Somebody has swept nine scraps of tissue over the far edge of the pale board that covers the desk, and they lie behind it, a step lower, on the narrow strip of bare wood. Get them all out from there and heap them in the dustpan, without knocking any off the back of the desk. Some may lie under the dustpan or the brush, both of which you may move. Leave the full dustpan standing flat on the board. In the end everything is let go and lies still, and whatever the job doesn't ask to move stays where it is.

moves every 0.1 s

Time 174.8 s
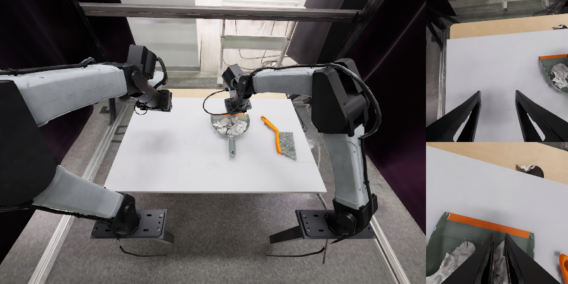C554 R526626392496590544597492524026 L455600371505583556600500490057

R509438555517503509524
R513453562517504509535
R513467564516504508524
R508478564515503507520
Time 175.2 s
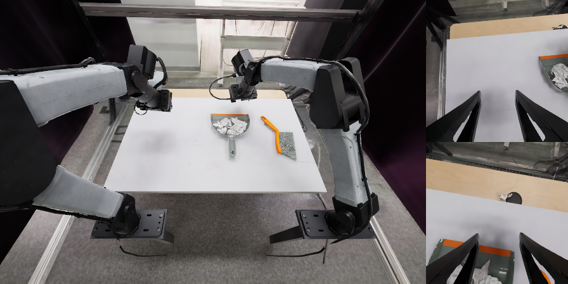C554 R533621407496586550598495517068 L455600371505583556600500490057

R504479564516502507508
R499474559517502507500
R497470553517501507500
R494464538516500506500
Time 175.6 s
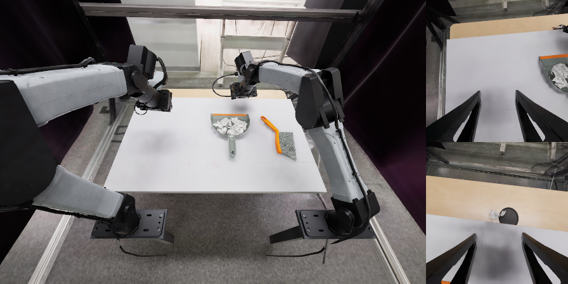C554 R536627420496584554599496513074 L455600371505583556600500490057

R492460528514499505500
R492458521513499505500
R492457520513499505500
R492460519513499505500
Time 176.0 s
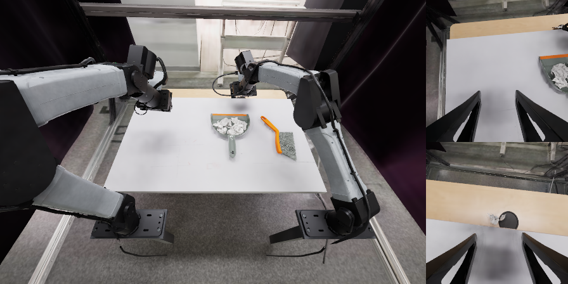C554 R536627421495584555599497514074 L455600371505583556600500490057

R493460518513499505500
R493460518513499505500
R493461519513499505500
R493460519513499505500
R493460519513499505500
R493460519513499504500
R493460519513499504500
R493460519513499504500
R493460519513499504500
R493460519513500504500
R493461518513500505500
R495464516511500504500
